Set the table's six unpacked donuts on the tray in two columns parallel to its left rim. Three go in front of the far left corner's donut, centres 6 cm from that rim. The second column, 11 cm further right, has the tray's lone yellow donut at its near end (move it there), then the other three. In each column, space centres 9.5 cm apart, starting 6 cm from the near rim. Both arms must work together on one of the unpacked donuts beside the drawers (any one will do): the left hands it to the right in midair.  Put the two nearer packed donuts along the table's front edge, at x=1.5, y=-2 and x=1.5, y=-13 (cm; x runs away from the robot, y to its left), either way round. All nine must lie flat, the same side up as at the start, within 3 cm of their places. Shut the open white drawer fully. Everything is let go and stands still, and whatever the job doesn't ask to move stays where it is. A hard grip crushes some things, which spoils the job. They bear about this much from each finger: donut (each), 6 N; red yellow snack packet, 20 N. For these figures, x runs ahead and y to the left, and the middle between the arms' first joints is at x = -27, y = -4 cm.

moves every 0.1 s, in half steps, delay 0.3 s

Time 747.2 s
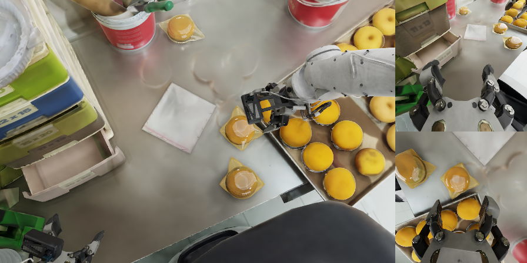C573 R541731329456589489470496595094e600610302 L440707260527540588596500471091e451673131

R476510485498476495500
R477508488499482497500
R487512495501492498500
R493516496
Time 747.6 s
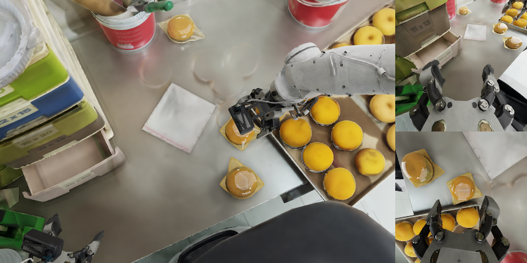C573 R535732325462590480454499589094e594612303 L440707260527540588596500471091e451673131

R493516496
R495514497
R494512499
R494510499
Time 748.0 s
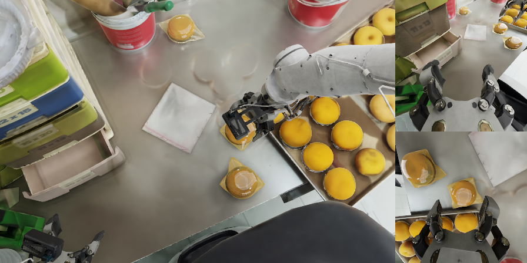C573 R533735324463591479451500587094e590614304 L440707260527540588596500471091e451673131

R494510499
R496508500
R497504501
hold
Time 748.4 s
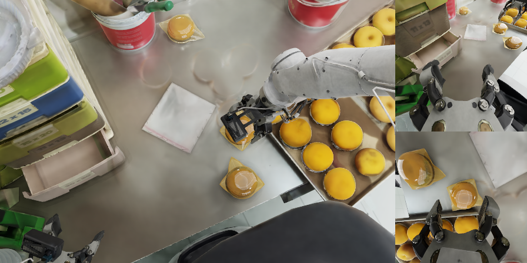C573 R533738324463591479451500587094e589615305 L440707260527540588596500471091e451673131

R496500503
R496500503
hold
hold
hold
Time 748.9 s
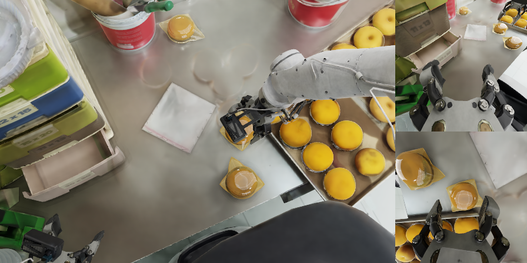C573 R532738324463591479451500587094e589617305 L440707260527540588596500471091e451673131

R495514506
R490528511
R493536505
R497540501
R501540498
R501538498
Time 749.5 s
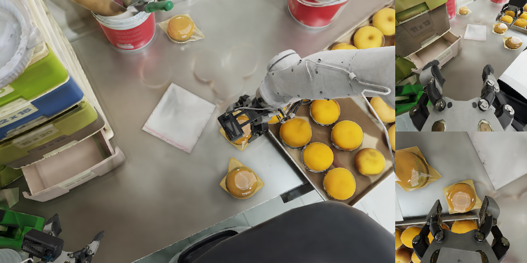C573 R531742325463591480451499587094e587620306 L440707260527540588596500471091e451673131

R501522498498498499495
R501508498500498500495
R498500499500498500494
R499500497500500500494
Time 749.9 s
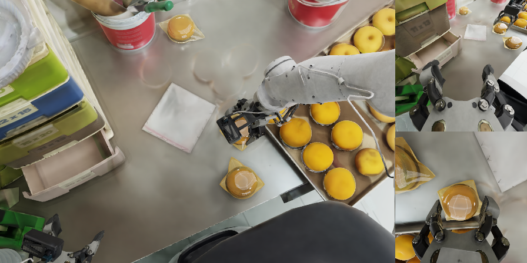C573 R531749325463591479451500587092e585625307 L440707260527540588596500471091e451673131

R501500498499500502494
R501500498499500502494
R501500498500500500494
R500500500500500500494
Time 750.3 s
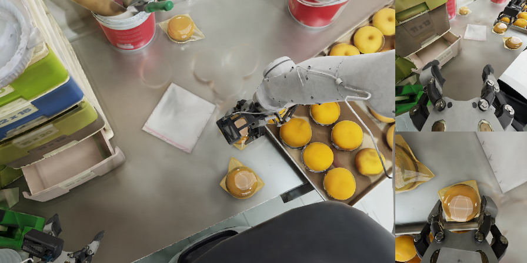C573 R531749325463591479450499587084e584626307 L440707260527540588596500471091e451673131

R500500500500500500494
R500500500500500500495
hold
hold
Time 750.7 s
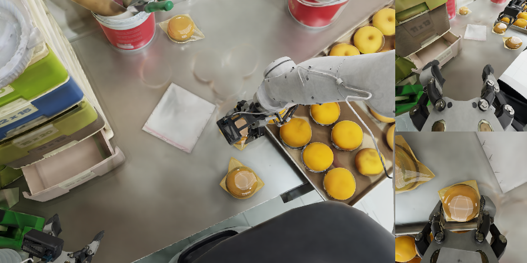C573 R531749325463590479450499587079e585625307 L440707260527540588596500471091e451673131

hold
R500480500
R500460500
R500436504
R502422505
R499450506
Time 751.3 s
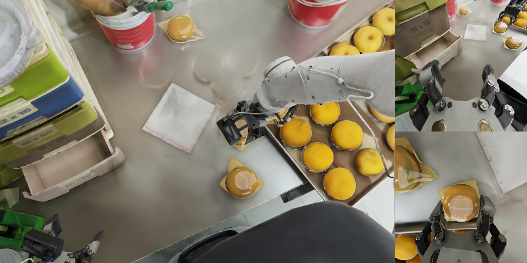C573 R531746325463590479450500587078e586622307 L440707260527540588596500471091e451673131

R499482506
hold
hold
hold
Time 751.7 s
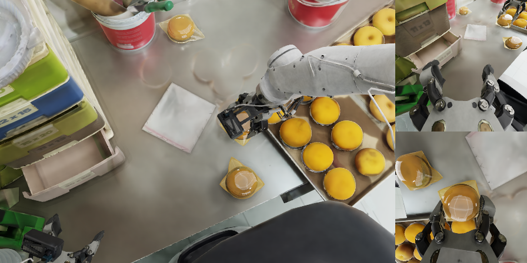C573 R531736325463590479450499587078e588616305 L440707260527540588596500471091e451673131

R485498477500504500500
R468496452500508500500
R458494438498508499500
R455494439500508500500
R455494439499508502500
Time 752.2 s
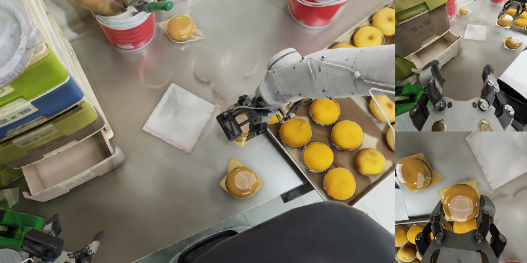C573 R528737321462591481454500589078e588614305 L440707260527540588596500471091e451673131

R457494435499508502500e494498499
R456496437500508500500e493502501
R455496434497508501500
R456498433497508501500
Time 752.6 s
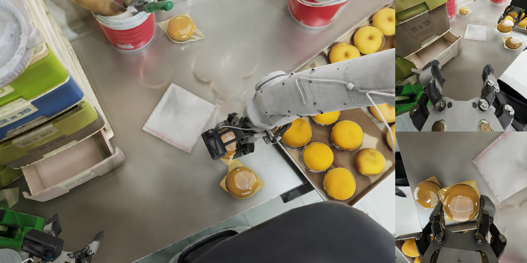C573 R520736309461591484460499592078e585612304 L440707260527540588596500471091e451673131

R458498433499508502500
R458498433500508500500
R459498432498508499500
R457496431497506501500
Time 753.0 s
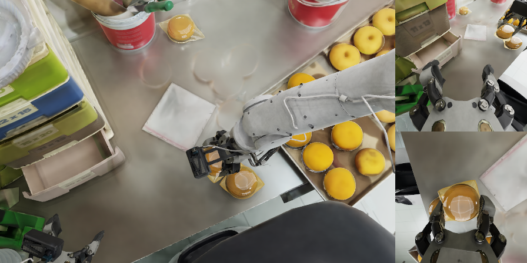C573 R511735297459590487468499595078e581613304 L440707260527540588596500471091e451673131

R458498433497508501500e476522503
R458498433498508499500e473526504
R458498429497508501500
R458502433499508502500
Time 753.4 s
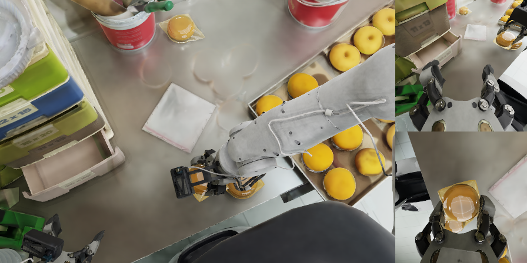C573 R503735286459591490475499597078e575615304 L440707260527540588596500471091e451673131

R464510439497508501500
R476528454
R485540472
R490538488
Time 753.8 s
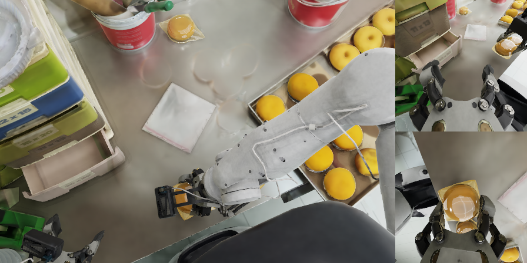C573 R495735274458591493483499598078e569620304 L440707260527540588596500471091e451673131

R496532494e471514494
R499528497e472506493
R502524501
R500520500
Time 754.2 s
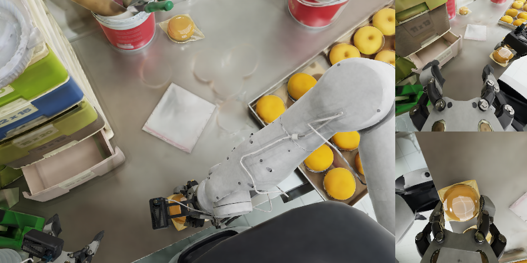C573 R493742270458590492483500598078e563625304 L440707260527540588596500471091e451673131

R499518497
R498516499e478500491
R500514500e476496490
R500512504
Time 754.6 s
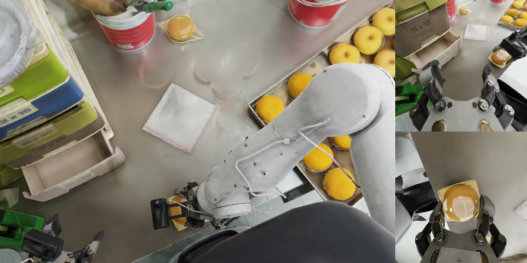C573 R493746270458590492483500598078e560626303 L440707260527540588596500471091e451673131

R498512504
R498508499500500500511
R499504497500500500511e489498495
R498502499502500501508e489496495
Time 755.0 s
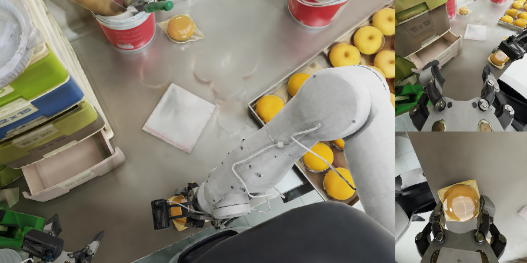C573 R493748270458590493483500598078e557626302 L440707260527540588596500471091e451673131

hold
hold
hold
hold
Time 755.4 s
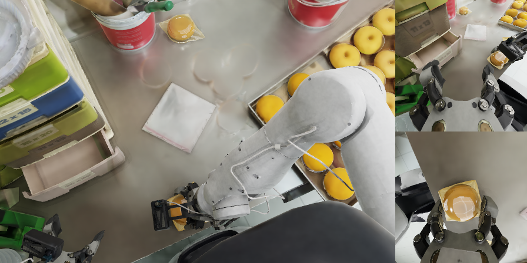C573 R493749270458590493483500599089e557625301 L440707260527540588596500471091e451673131

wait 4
R500464500
R500428500
R498416504
R502424505
R521444511
R537460519500504500500
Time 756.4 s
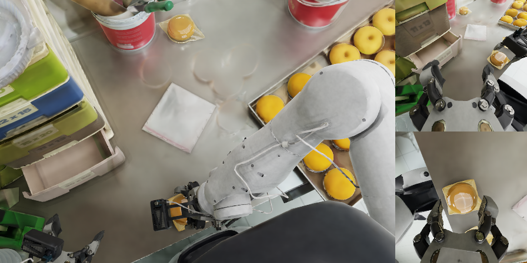C573 R493738270458591493483499598089e560618301 L440707260527540588596500471091e451673131

R554482525
R560496528500504500500
R563502530498506499500e563496509
R564502528498506499500e565498509
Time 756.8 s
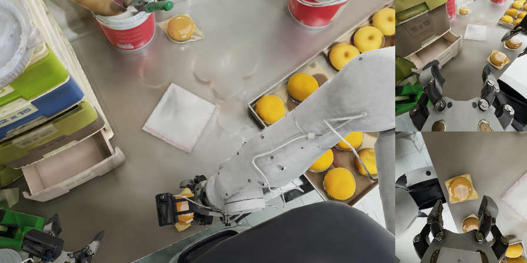C573 R500730273458590494484499599089e569610301 L440707260527540588596500471091e451673131

R564502528500506500505
R565502526500506500505
R564502528
R561502526498504499500
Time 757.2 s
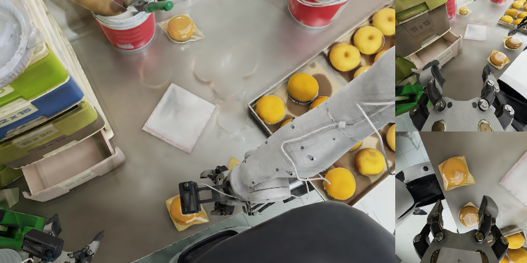C573 R513731279458590495487499599090e580608302 L440707260527540588596500471091e451673131

R537502519
R530506515500504500500e534504499
R533508515e537508499
R536508514498504499500
